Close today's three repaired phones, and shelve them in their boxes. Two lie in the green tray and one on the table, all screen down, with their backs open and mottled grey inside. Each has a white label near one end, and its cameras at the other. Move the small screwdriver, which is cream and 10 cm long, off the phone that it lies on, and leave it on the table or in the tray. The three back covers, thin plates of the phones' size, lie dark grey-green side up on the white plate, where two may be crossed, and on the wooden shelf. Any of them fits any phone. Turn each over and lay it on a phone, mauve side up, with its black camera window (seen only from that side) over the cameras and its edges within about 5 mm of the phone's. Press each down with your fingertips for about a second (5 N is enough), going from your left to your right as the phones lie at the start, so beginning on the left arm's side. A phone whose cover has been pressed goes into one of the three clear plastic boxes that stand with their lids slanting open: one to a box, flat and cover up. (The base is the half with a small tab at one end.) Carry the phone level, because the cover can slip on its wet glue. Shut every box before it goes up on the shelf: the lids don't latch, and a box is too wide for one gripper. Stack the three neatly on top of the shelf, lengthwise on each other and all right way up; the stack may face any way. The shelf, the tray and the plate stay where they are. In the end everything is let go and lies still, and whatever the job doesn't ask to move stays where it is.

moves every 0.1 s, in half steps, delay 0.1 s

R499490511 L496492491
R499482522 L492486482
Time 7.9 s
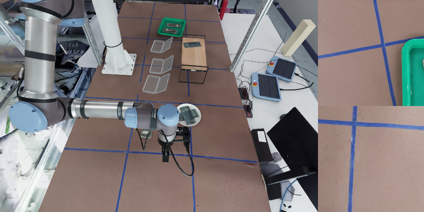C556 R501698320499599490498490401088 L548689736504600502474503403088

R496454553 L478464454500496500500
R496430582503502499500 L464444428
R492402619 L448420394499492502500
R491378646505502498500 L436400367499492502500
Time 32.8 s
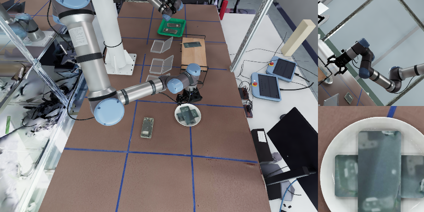C556 R542730413500600500404500472086 L517659600493500400436423505088

R517596457
R510580478
R505560491
R501544498
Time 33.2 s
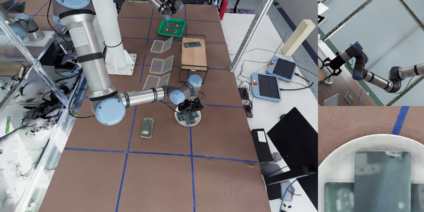C556 R545742406500600500404500472082 L517659600493500400436423505088

R501528503
R501516503
R500510504
R500504504
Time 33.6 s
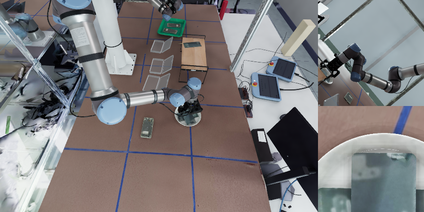C556 R545746405500600500404500472082 L517659600493500400436423505088

R500502504
R500502504
hold
hold
hold
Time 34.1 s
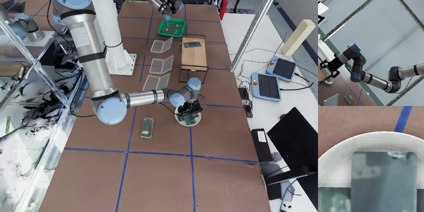C556 R545746405500600500404500471082 L517659600493500400436423505088

hold
hold
R501502498
hold
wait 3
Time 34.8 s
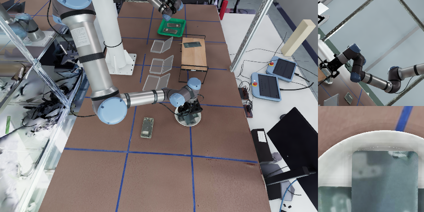C556 R545747406500600500404500471082 L517659600493500400436423505088

hold
hold
R500500500
hold
hold
hold
hold
R500502500
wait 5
R500498500
R500494500
R500494500500500500493
R500494500500500500493
R500496500500500500493
R500496500
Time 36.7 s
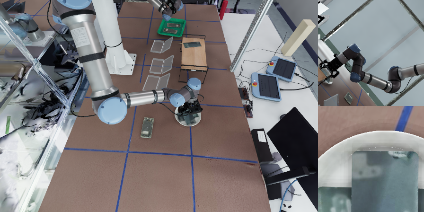C556 R545747406500600500404500471080 L517659600493500400436423505088

hold
hold
hold
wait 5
R500500500500500500476
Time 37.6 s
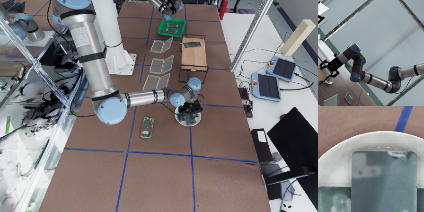C556 R545746406500600500404500471076 L517659600493500400436423505088

R500500500500500500476
R500500500500500500476
hold
R498496499500500500483
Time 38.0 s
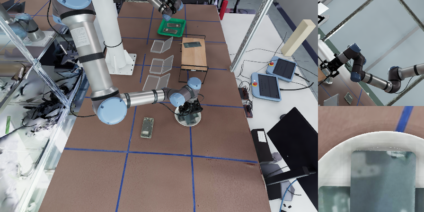C556 R545746406500600500404500471069 L517659600493500400436423505088

R498496499500500500483
R500496500502500501483
hold
hold
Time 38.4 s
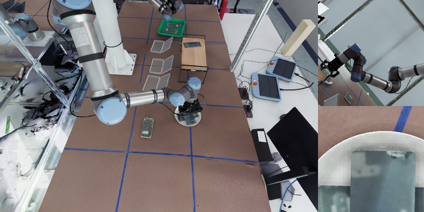C556 R545745406500600500404500471069 L517659600493500400436423505088

hold
hold
hold
hold
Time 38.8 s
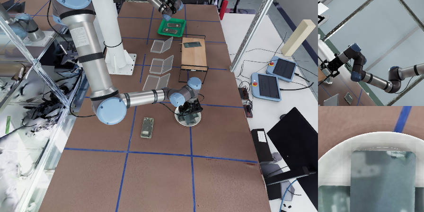C556 R545745405500600501404500471069 L517659600493500400436423505088

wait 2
R500486500 L501500498
R500472500 L502500496
R498430504 L500500491
R498394508501498498490 L500498487
R489372544513484498490 L501498478
R481362581525470496490 L499498472
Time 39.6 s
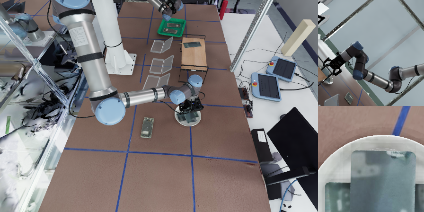C556 R545738406500600501404500471069 L518659600493500400436423505088

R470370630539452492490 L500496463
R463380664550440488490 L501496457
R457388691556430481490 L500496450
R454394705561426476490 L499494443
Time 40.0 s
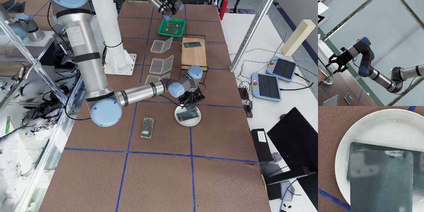C556 R542723419501599515410508456066 L518659596493500400436423505088

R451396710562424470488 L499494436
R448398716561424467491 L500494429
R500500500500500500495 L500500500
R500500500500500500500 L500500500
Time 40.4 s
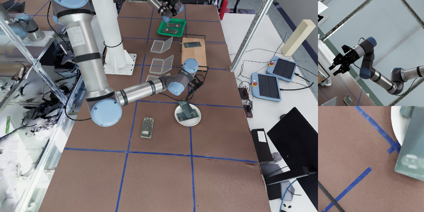C556 R537710446504591542431533435051 L518658588493500400436423505088

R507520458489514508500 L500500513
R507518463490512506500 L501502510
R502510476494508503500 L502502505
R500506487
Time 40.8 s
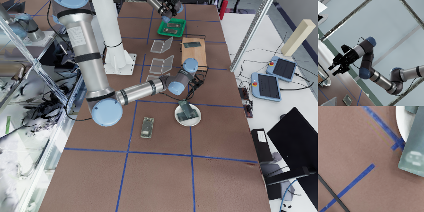C556 R538712442503592538427528438052 L517658590493500400436423505088

R499502493
hold
hold
hold
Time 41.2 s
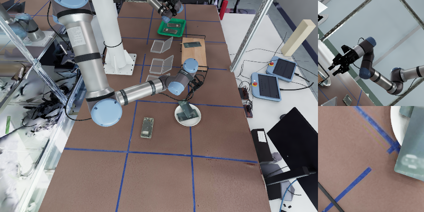C556 R538712441503593537426527438052 L517658590493500400436423505088

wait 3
R498502495495504502500
R497504489488508505500
R491510475470520509522
R484516462454532514522
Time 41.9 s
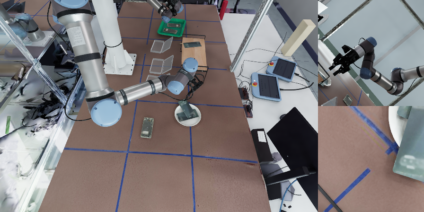C556 R538712440504594535425525439052 L518658590493500400436423505088

R481518455447538514537
R478518454442540514537
R481514460451534510528
R483510468461526508514
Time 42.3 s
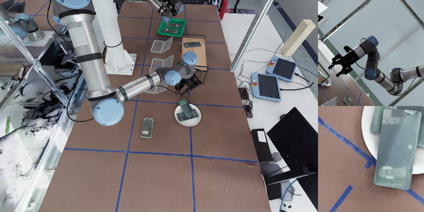C556 R537714435502599515416510447078 L518658590493500400436423505088

R488506480475516504507
R492504489485510503500
R496502495492504502500
hold
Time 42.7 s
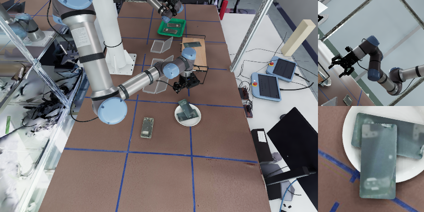C556 R535715432500600502411501454088 L518658590493500400436423505088

hold
hold
hold
hold
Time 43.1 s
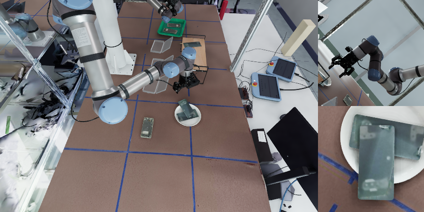C556 R535715431500600500411500455088 L518658590493500400436423505088

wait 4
R506510489
R511518479503502499500
R529544447506502501500
R544566419510504503500
R562592386511504504494
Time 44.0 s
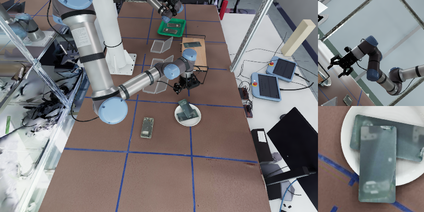C556 R536717430500600502411500454088 L518658590493500400436423505088

R574612365515504506494
R567622377513502505493
R556624398511502504490
R536608433508502502500
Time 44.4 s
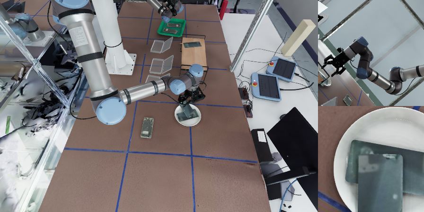C556 R544730416498600507410501456084 L518658590493500400436423505088

R521592461
R511568481
R504550493
R501532498
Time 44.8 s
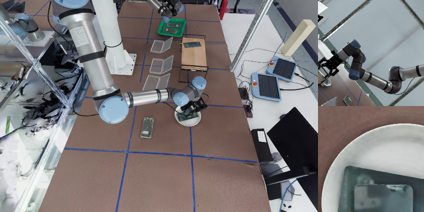C556 R548741410497600510410502456079 L518658590493500400436423505088

R501518498
R499510497500500500473
R499506497500500500473
R499504497500500500473
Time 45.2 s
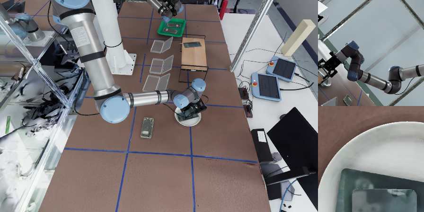C556 R548744410497599510410502456079 L518658590493500400436423505088

hold
R501502498500500500482
R499500497500500500483
R499500497500500500483
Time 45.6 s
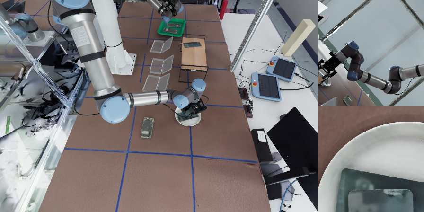C556 R548744410497599510410502456069 L518658590493500400436423505088

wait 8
R499486497 L498500499
R499472497 L499500497
R499432502 L498500495
R500394504 L499500490
R491372538513486498490 L497502485
R483360573523474495490 L494502481
